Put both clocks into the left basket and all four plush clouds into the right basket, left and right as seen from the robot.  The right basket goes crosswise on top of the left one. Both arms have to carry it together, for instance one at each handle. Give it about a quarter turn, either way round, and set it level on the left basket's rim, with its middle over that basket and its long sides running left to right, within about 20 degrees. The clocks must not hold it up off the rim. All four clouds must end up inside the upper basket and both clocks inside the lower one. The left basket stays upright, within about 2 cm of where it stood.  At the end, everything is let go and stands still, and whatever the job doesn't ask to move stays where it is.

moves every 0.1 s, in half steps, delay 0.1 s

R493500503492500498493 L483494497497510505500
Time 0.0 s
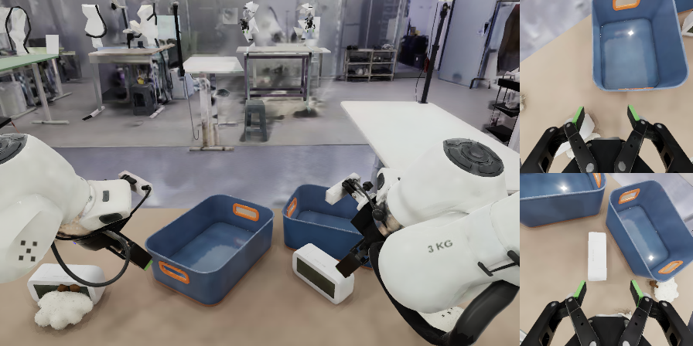C525 R548613386482585550576480562083e595503264 L437614390519585549585511448083e390504265

R488498509486502496493 L467490497492518509500
R475492518475502492494 L439478494487532513500
R469490521468502488500 L426472491484546519500
R463484527462504486500 L411468489481552517500
R461482530460504485500 L410466491479554516500
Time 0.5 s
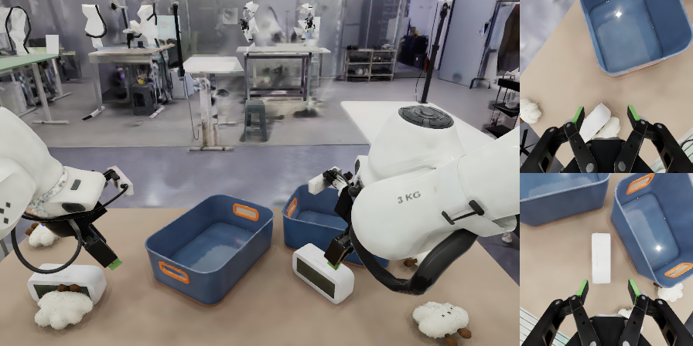C525 R543612389488594531576488564076e592504271 L423610388519592535565515425083e382505262

R466502526462502486500 L410468491478556513500
R469518525466502487500 L410468491479558511500
R478548517477502491500 L420472494483552506500
R483562513484502493500 L428476496485544502500
R492562505493502496500 L453484497490532501500
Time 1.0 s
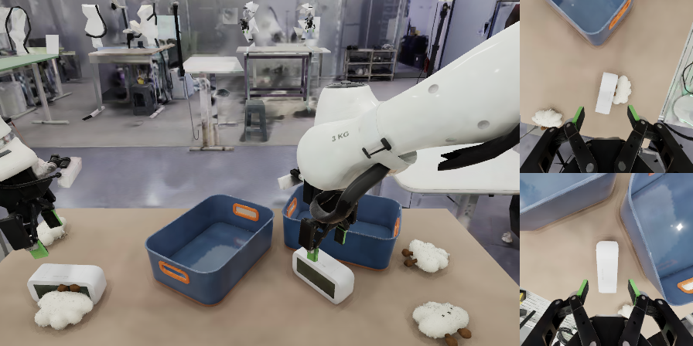C525 R535618394499600502577499564076e584508291 L399602385521598508518505402083e377505264

R494550506 L466486498493522500500
R499530502 L488494500496512500500
R503522499 L496498500
R501508503
hold
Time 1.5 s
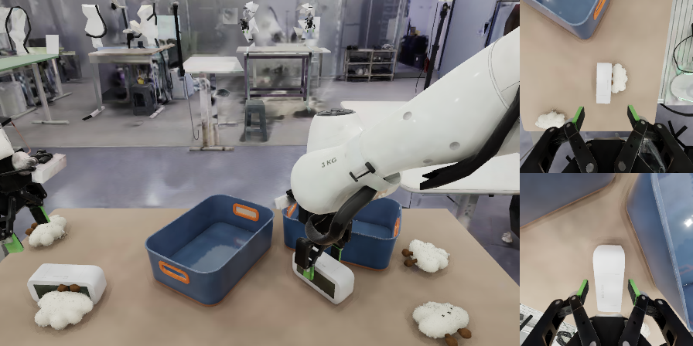C525 R534628394500600500577500563076e582510298 L393600384521598501504500400083e377505268

hold
hold
hold
R500500500500500500460 L501510503501502505493
R500500500500500500460 L501518505502504513493
R500502500500500500460 L503548507501508522495
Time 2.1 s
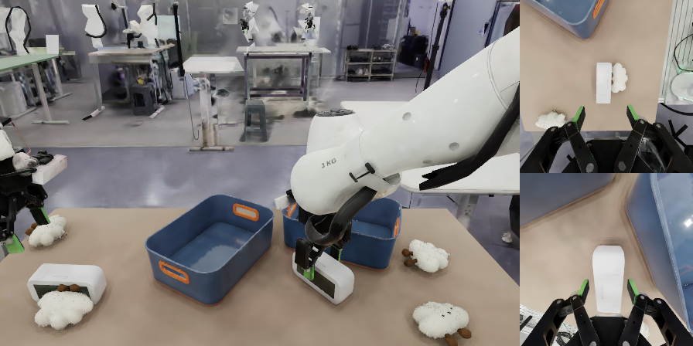C525 R534628394500600500577500563070e582510298 L393601385519598501503500400079e378505269

R500502500500500500460 L502568508499508525500
R500502500500500500460 L499584509501506522500
R500502500500500500460 L499582509501506517500
R500480500500500500460 L498568503501504510500
R500460500500500500460 L501554503
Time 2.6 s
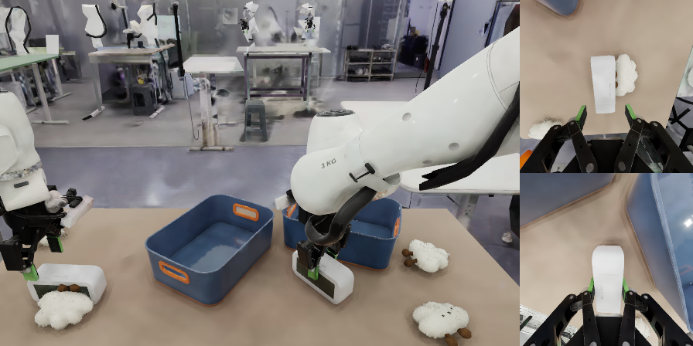C525 R534628395500600500577499563047e582510297 L393620386501600500496500400076e384505276

R493418500 L501532503
R485396498 L500522500
R453396500 L499510502
R429412502 L499504502
R397440509
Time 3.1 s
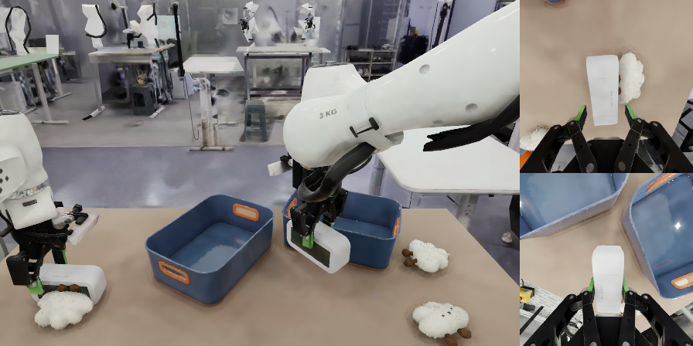C525 R528606395500600501577499563047e582509293 L393626386500600500496500400076e386505280

R385458513
R377472515
R378472513
R378470513
R378470513
